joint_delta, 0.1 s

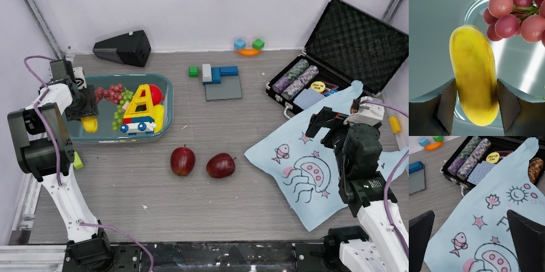R joints 6 41 28 -1 12 17, 302 -295 218, 97 -10 -23, -15 -96 -23, 85. L joints 14 120 85 -28 1 1, 452 419 33, 45 10 -89, 22 -97 1, 46. Camera -172 14 970, 50 2 -87, 0 -100 -2

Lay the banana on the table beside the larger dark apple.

L501449504472502500454
